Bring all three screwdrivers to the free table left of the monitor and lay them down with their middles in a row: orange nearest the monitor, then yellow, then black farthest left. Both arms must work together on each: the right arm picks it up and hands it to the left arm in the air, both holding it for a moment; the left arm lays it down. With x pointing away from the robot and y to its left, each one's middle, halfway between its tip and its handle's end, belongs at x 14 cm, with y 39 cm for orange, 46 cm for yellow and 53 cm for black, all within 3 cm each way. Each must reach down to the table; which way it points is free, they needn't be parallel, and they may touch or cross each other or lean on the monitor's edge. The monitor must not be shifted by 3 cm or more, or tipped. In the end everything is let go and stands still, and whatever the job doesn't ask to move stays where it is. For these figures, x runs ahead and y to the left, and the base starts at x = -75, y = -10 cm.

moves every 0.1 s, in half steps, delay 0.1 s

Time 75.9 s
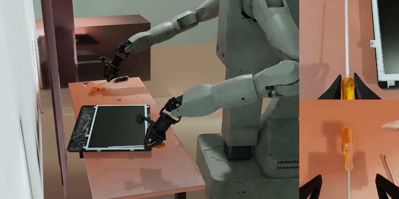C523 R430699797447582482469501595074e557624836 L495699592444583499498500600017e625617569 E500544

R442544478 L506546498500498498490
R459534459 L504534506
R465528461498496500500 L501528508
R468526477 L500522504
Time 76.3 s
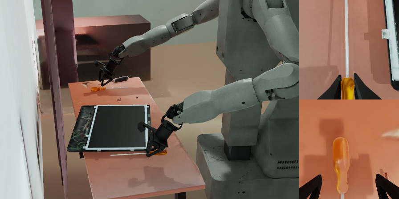C523 R422706793447583482468500595074e551626828 L497707591446584498497501600017e625619571 E500544

R469522492 L500522498
R475518490 L498518504
R481516487500498500500 L498514506
R485514489 L496508506
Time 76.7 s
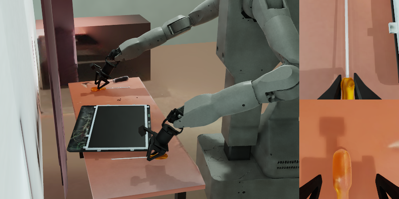C523 R416710793446582482468500595074e546627820 L498711590446584497497501600017e625621572 E500544

R489512485 L496506504
R489512487 L496506504
R489510489 L496506506
R489512489 L496508506
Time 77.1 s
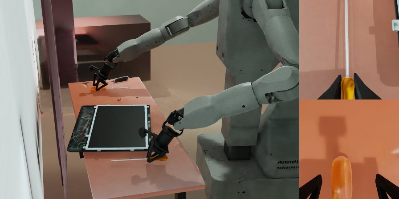C523 R414712791446582481468500595074e543627816 L498712589446584497497501600017e625622572 E500544

R491508489 L496506506
R497504490 L496500506
R501502492 L496496506
R502502496 L496498506
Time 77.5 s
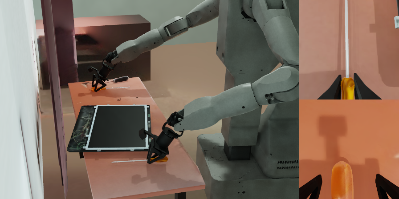C523 R412713790446582481467500595074e541627813 L498714589446584497497501600017e625623573 E500544

R502504496 L496498506
R502504498 L496498506
R502504498 L496498504
L498498504
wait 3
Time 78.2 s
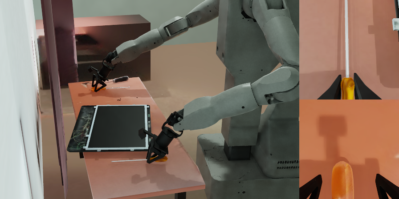C523 R412713790446582481467500594074e541627813 L498713590446584498497501600017e625623573 E500544

hold
hold
hold
R500500502500498500460 L500500500500498500537
R500500500500498500460 L500500498500498500537
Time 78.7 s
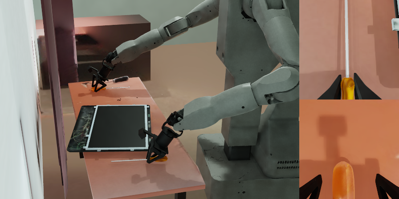C523 R412713790447582481467500594067e541627813 L498713590445584498497501600019e625623573 E500544

R498500500500500500460 L500500500500500500531
R498496502500500500460 L502502498500500498511
R498498500500500500471
R498498502500500500471
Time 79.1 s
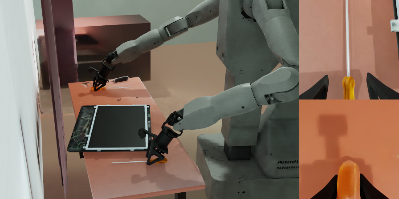C523 R413713790447583481466500594029e541627813 L498713590445584498497501600052e625623573 E500544

R498498500500500500471
R503454492498500500490 L500456504502500500500
R507412485494500500490 L497412508504500500500
R513414461482502499490 L490410527512502503500
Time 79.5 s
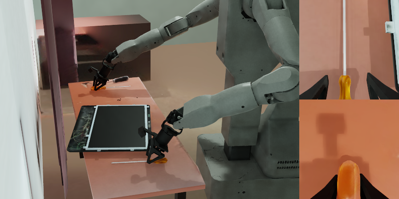C523 R414707785449583479465502594029e542626816 L497706594446584501497497600052e625621572 E500544

R519442465478506498490 L487436533518500501500
R531476458480504494490 L493466542520500500500
R545502441477500490490 L495484564524502500500
R545506437475502490490 L489486565528500500500
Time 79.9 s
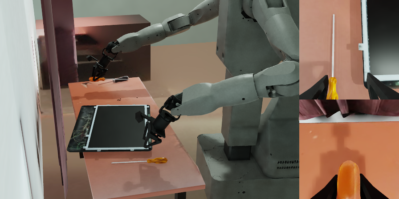C523 R415695780447579470469514594029e546625822 L494696598444582509496487599052e625617569 E500544

R535498438477502492490 L488490557526500500500
R533492438474502494490 L488490557526500502500
R533494434473504492490 L485486561526500502500
R531492438474504494490 L486484555524500502500
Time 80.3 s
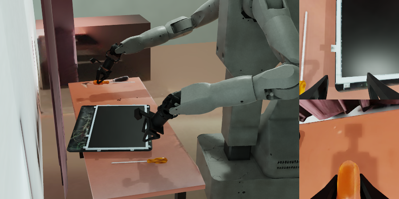C523 R421694768450576458472532591029e550629822 L493694610444579524496469595052e625621572 E500544

R533496434476502494490 L484484557526500502500
R537496431475502492490 L483484561528500502500
R535498436477502492490 L484486557524500502500
R535494434474502494490 L486486557524500502500
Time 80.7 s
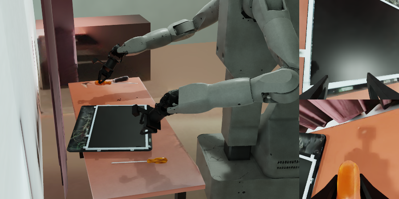C523 R427691754452569445476550583029e553634821 L489690623443572539497451587052e623627576 E500544

R535492432472504494490e516516497 L483484559528500502500
R531492438474504494490e514514497 L484484553526500502500
R531492438476502494490 L484486555524500500500e485518515
R529486438472504494490 L483486559526500500500e485520517
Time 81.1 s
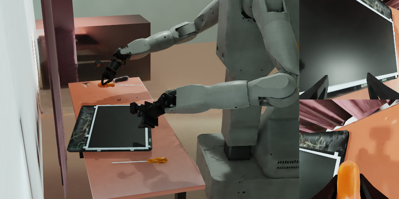C523 R432689743453561436479563575029e556637820 L487688632443565550497437578052e622632579 E500544

R531490438474502494490 L482482553524500502500
R535496432475502492490 L482482553526498504500
R536492429473504492490 L483484559528498502500
R531490436474504494490 L486488555526498502500
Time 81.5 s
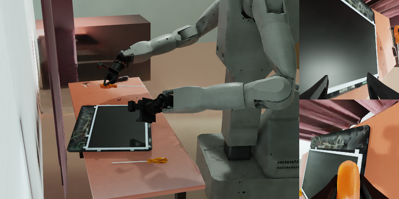C523 R437686732453551428484575564029e559641817 L484685643442555560497425566052e619636583 E500544

R533490434474502494490 L484484557526500502500
R533490432472502494490 L483484559528500502500e482524527
R531488438474504494490 L484484555524500502500e482520523
R533488434474504494490 L484484555524500502500
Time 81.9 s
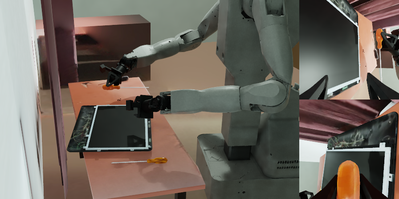C523 R442683718453539421489587549029e563647812 L482682656442541570498413549052e617642589 E500544

R533486430472504494490 L480480557528498502500
R531488436474502494490 L482484555526498502500
R533488432472502494490 L485486559526500502500
R531486436472504494490e530534454 L486486555526500502500
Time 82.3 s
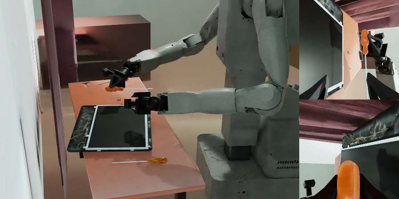C523 R447680708452528417493593536029e567652807 L479678664441529575499406535052e615647595 E500544

R529488440474504494490e530534452 L484486551524500500500
R523496458484500495490 L491492533514500499500
R519496467486500495490 L492492527512500501500
R516494471486502497490 L492492525512500501500e489504509
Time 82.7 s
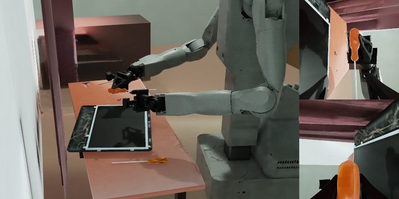C523 R452679697452518414496597523029e571657799 L476676673441518578499402522052e612651601 E500544

R512490473486502497490 L492494523512500501500e487504507
R510492477488502497490 L492492521510500501500
R512492477490500497490 L491492513508498501500
R509494483492502497490 L493496514506498500500
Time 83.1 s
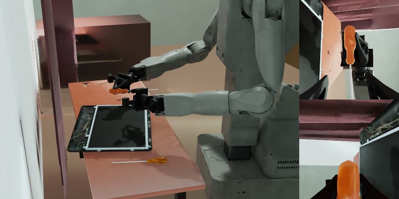C523 R453677693451513414498599516029e572658797 L476675677441513580499401515052e611652603 E500544

R509498487492502497490 L495496514506500500500
R509498485492502497490 L495496514506500500500
R509496483492500497490 L495494514506500500500
R507496488494500500490 L497496512
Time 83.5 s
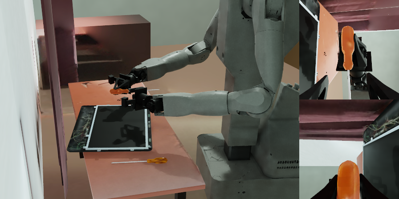C523 R455676690451510414499599512029e573659795 L474674679440509580499401511052e610654605 E500544

R504496494 L500500506
Le496494494
Le497494492
hold
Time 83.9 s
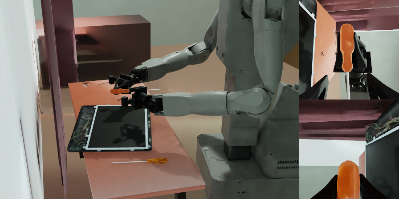C523 R455676689451509413499599511029e574660794 L475674682441508580499400509052e609654606 E500544

L497498492
hold
hold
hold
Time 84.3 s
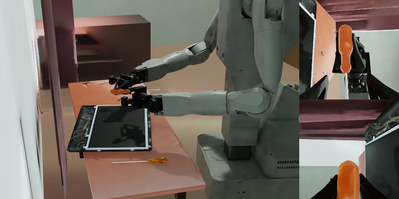C523 R455676689451509414499599511029e574660794 L474674681441508580500400509052e609654605 E500544

hold
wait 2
L491502519502498500500
L483504537
L481504543
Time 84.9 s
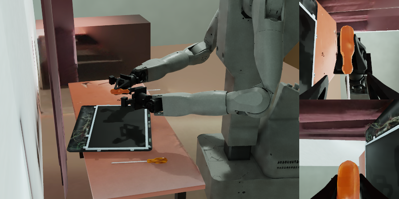C523 R455676689451508414499599510029e574660794 L472675682439508579499400509052e608654606 E500544

L489500535
L490498525
L489504519
L489504519500500498500
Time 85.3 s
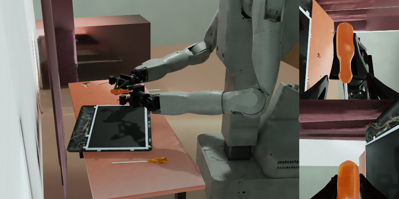C523 R455676689451508413499599510029e574660794 L471675688440507580500400508052e606656610 E500544

L491502519
L494500524
L494500522
L493502517
